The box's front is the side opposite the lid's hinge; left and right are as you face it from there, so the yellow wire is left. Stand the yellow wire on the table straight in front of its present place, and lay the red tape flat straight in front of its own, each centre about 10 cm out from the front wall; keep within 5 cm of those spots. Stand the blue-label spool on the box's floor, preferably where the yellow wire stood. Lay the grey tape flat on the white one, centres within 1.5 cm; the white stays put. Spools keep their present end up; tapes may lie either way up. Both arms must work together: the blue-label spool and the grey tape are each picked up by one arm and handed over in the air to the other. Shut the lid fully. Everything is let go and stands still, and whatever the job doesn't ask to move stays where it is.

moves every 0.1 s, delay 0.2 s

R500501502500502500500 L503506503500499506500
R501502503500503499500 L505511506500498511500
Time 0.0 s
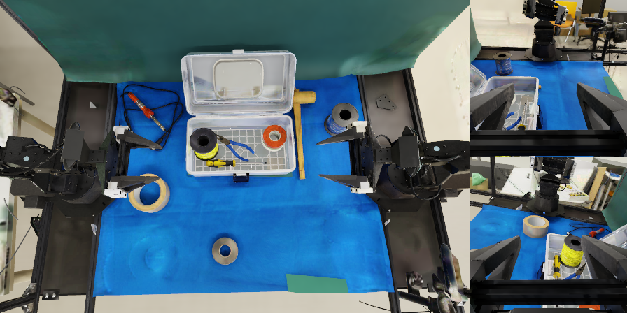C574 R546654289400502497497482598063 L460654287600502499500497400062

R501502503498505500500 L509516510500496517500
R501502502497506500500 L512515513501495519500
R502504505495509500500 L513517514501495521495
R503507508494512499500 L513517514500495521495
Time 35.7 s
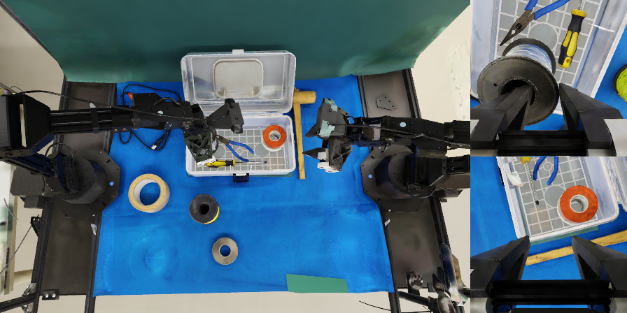C574 R547684308440579513521500598043 L480696311512599502526499403024

L499523499
L499516499
L499511500
L499508499
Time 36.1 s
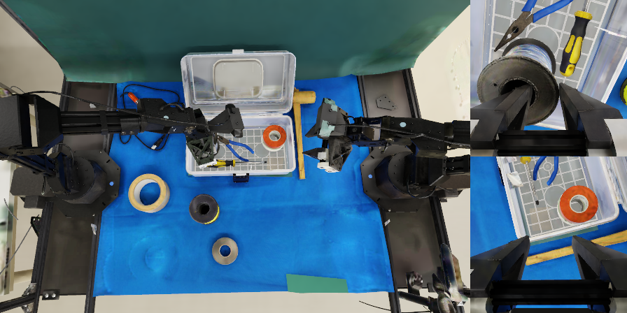C574 R547684308440578513521500598043 L480703311512599502526499403024

L499508500
L499508499
L499507500
L499505500
L499503500
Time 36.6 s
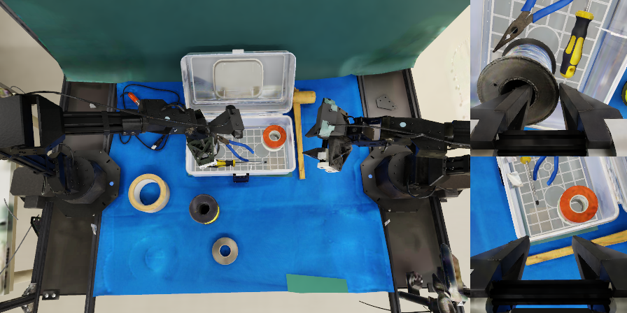C574 R547684308440578513521500598043 L480704311511599502526499403024

L499502499500500500518
L500501500500500500518
L500500500500500500515
hold
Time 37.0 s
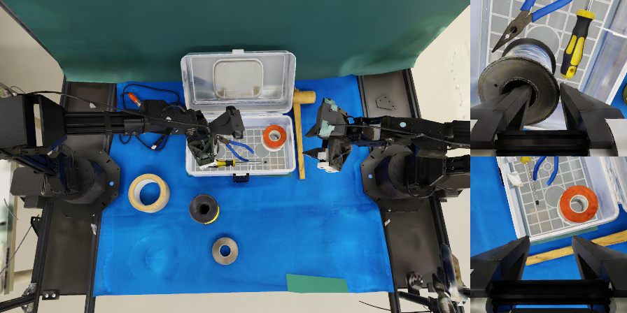C574 R547684308440578513521500598043 L480705311511599502526499403033

hold
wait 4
L499486499
L497471499
L499468500
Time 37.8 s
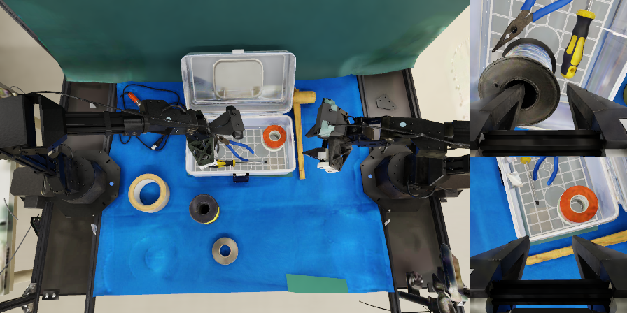C574 R547684308440578513521500598043 L480705311510599501526499403041

L504463494501502498500
L507460487500504499500
L508465487500504498500
R495508503498501494500 L510479476500508498500
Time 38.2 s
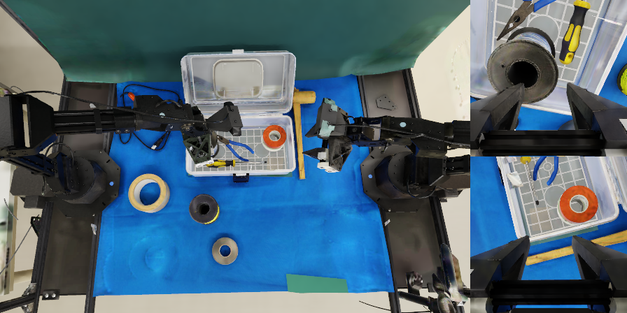C574 R547684308440578513521500598043 L478697310508600501525499403041

R490515507497502489500 L513490467500511499500
R484523512496503483500 L514497459500513499500
R481526515495503480500 L514501457500513500500
R480528515494503479500 L514505459500512500500
